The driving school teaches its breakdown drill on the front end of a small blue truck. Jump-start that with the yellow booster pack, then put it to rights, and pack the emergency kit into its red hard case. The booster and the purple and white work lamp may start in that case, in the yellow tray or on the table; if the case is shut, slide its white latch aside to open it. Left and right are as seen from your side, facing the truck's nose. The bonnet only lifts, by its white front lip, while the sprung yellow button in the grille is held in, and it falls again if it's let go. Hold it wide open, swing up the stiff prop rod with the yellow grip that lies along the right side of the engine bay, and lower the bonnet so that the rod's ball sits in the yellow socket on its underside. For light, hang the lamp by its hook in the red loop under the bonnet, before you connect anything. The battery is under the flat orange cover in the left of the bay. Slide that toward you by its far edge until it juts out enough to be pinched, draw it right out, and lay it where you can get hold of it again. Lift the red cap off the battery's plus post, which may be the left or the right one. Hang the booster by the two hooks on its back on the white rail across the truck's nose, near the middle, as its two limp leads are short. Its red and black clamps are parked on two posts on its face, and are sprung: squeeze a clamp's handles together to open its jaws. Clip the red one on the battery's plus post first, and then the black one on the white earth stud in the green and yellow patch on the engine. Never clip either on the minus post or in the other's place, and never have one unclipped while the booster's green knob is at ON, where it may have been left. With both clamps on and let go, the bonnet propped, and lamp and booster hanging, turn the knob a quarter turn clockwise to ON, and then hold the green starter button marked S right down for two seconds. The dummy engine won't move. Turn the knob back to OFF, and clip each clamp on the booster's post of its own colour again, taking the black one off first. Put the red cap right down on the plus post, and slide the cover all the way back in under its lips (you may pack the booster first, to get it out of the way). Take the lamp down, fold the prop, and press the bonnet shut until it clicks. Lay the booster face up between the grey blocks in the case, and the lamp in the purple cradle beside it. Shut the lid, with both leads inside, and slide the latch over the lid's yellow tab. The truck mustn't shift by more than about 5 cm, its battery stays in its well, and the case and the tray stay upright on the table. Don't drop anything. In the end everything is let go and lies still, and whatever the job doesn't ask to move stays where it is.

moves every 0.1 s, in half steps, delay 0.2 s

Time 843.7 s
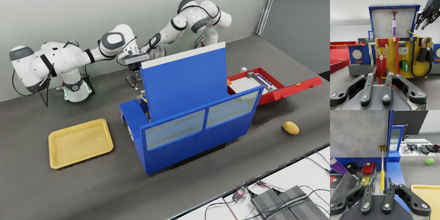C545 R472693473531566431409499459042e342655472 L511745553541500409409500459031e542646596

L500490498
L500490498
L500490498
L500492498
L500492498
L500496500
hold
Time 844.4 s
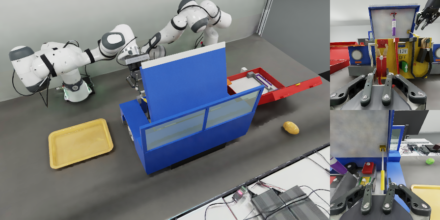C545 R472693473531566431409499459042e342655472 L511744553541500409409500459031e542645596

L502502504
L502502504
L502502504
hold
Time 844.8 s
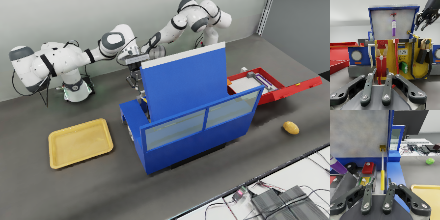C545 R472693473531566431409499459042e342655472 L511744553541500409409500459031e542645596

hold
hold
hold
hold
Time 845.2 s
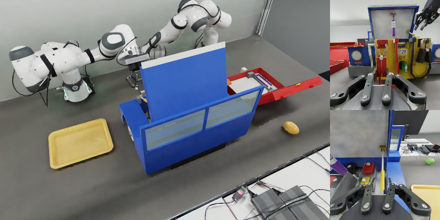C545 R472693473531566431409499459042e342655472 L511744553540500408408500460031e543644596

L507502485502498502490
L514502469506498504490
L519500457508498505490
L523496448508498505490e554486472
L517494461506500504490e550496469
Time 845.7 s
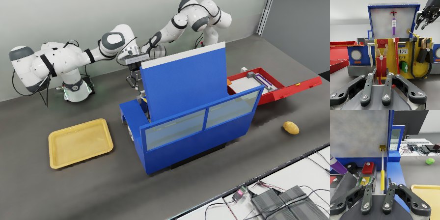C545 R472693473531566431409499459042e342655472 L511744552541502409409499459031e544643596

L514496469
L510500477
L503502484
L499500488e524520476
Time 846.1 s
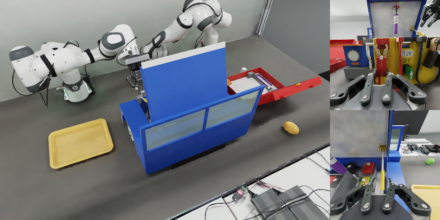C545 R472693473531566431409499459042e342655472 L515743545542506409409499458031e550641593

L497498488e526524472
L499500492
L502506496
L504502496
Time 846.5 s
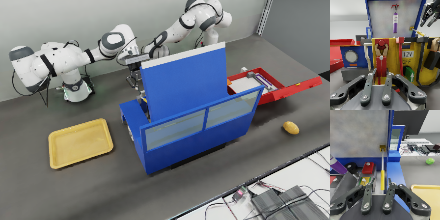C545 R472693473531566431409499459042e342655472 L515742543540506409408499460031e553641591

L504498496
L502490496
L502484496e530528472
L502488496e528528472
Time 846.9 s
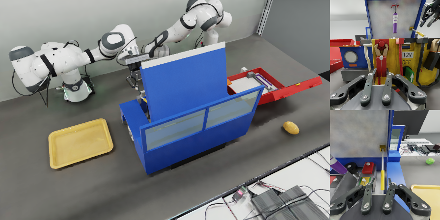C545 R472693473531566431409499459042e342655472 L515742543539507408408499460031e555641591

L504496496
L504508498
L504512498
L504512498
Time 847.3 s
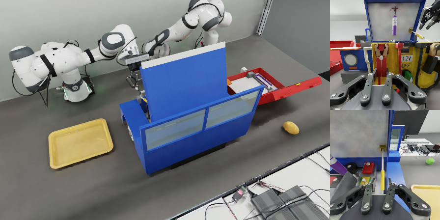C545 R472693473531566431409499459042e342655472 L515739543539506408408499461031e557640590

L504512498
L502516498
L502516500
L502516500
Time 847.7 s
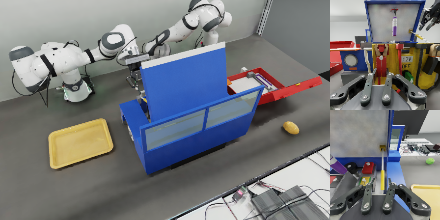C545 R472693473531566431409499459042e342655472 L515738543539505408408499461031e558641589

L498512498
L496506498
L496500498
L496498498
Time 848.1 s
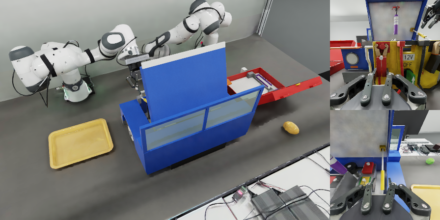C545 R472693473531566431409499459042e342655472 L516740543541506409409499459031e559644587

L498496498
L498496498
L498496498
L498496498
L498496498
L498496498
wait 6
L496494496
L496490494
L496490496
L498490496e508502495
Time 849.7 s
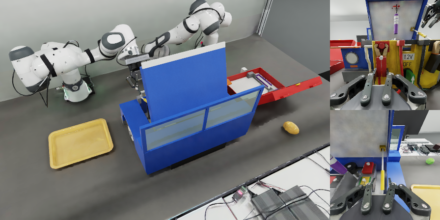C545 R472693473531566431409499459042e342655472 L515740543541507409409499459031e559644587

L498490496e508504495
L502492498
L506494500
L508496501
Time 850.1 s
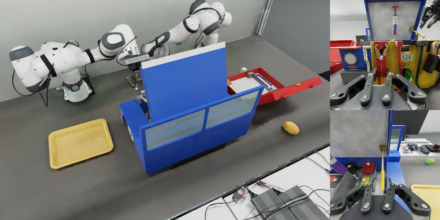C545 R472693473531566431409499459042e342655472 L514740542540506409409499460031e559644587

L508496501
L508496501
L508498501
L508500501
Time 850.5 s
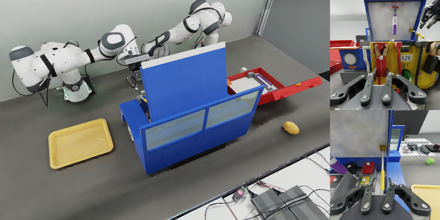C545 R472693473531566431409499459042e342655472 L514739542540507409409499459031e559644587

L508504503
L506504504
L504506502
L502506502
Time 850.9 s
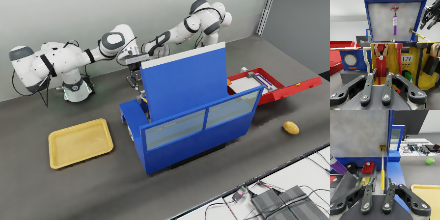C545 R472693473531566431409499459042e342655472 L515738542541506409409499459031e560644587

L500506502
L500506502500498502540
L500506502500498502540
L500506502500498502540
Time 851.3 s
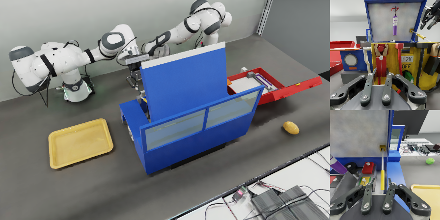C545 R472693473531566431409499459042e342655472 L515738542541506409409499459031e560644586

L498506502500500502540
L494504504500500502528
L492506507500500502516
L492504507
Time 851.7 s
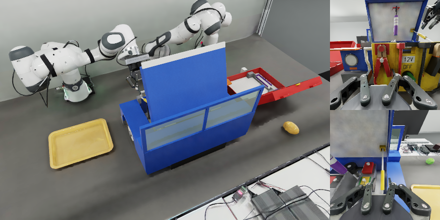C545 R472693473531566431409499459042e342655472 L516739541541506409409499459070e560644586

L494502504
L496500502
hold
hold
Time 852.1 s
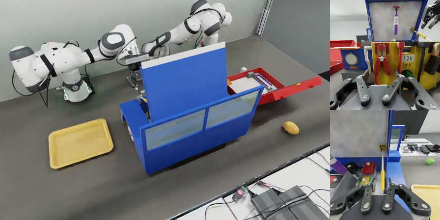C545 R472693473531566431409499459042e342655472 L515739542541506409409499459080e560645586

hold
hold
hold
hold
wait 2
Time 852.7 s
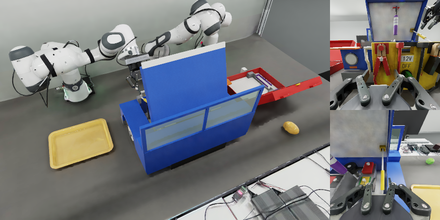C545 R472693473531566431409499459042e342655472 L515739542541506409409498459080e560645586

L504502498
L504502500
hold
hold
hold
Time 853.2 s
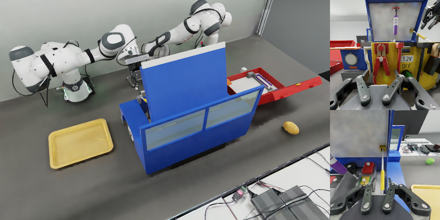C545 R472693473531566431409499459042e342655472 L515739542541506409409498459080e560645586

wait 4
L491500521
L483498539
L474494558
L467492568e480536493
L469466572506506498500e502514494
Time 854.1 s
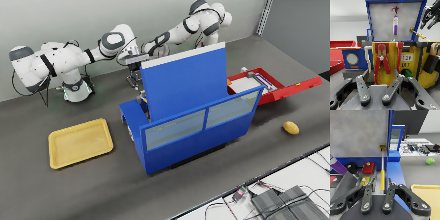C545 R472693473531566431409499459042e342655472 L514739545541506409409499459080e558645587

L475446572512508495500
L494412559521514491500
L511380541525518490500
L539358511529522490462
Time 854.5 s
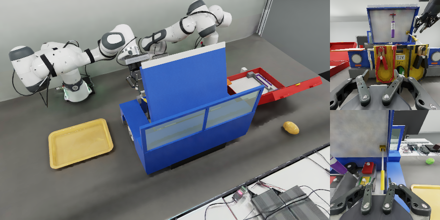C545 R472693473531566431409499459042e342655472 L508735556539507408408500461080e557646587

L561346488530524492462
L588354464532524494463
L607368451530522494478
L611400448528520494494
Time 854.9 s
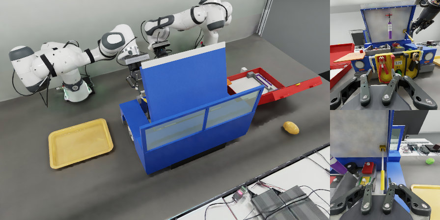C545 R472693473531566431409499459042e342655472 L508717559534524409406507467056e575635588

L607428453526516496500
L594450460524512498500
L582466466526512502500
L574474467528510506500
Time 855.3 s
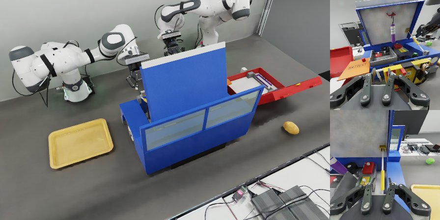C545 R472693473531566431409499459042e342655472 L523701550528538412404512474042e610626597

L572476465529510510500e656578558
L578482463529510512500e649584566
L582486460527508514500
L584490464527508514500
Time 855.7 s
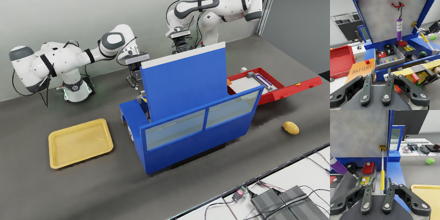C545 R472693473531566431409499459042e342655472 L534698544526551418403513478042e632632605

L584498468527508514500
L582502468525508514500
L580504467525506514500
L578510467523506514500
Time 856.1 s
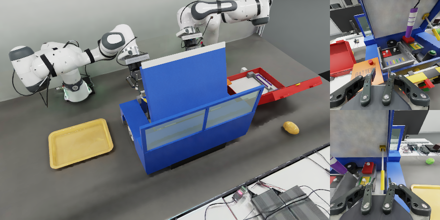C545 R472693473531566431409499459042e342655472 L547699537521564426402510481042e649643614

L570514469521506515500
L558514472517506513500
L549510479515506511500e530526552
L537504483511506509500e521508545
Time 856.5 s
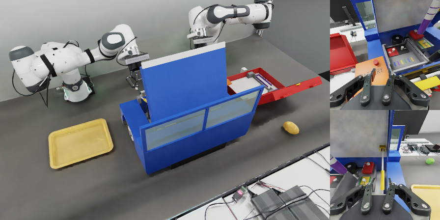C545 R472693473531566431409499459042e342655472 L559702532516575435402506482042e658653623

L533498484506506506500
L531496486504504502500
L527494488
L523494490502504502500
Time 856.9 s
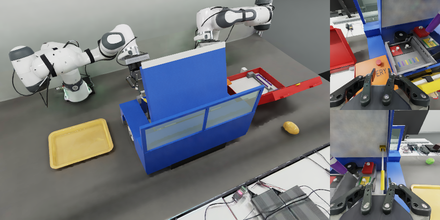C545 R472693473531566431409499459042e342655472 L564705530511580441402501483042e662658628

L521494491502506502500e506486532
L523494490502506502500e506484534
L527494490
L525492490
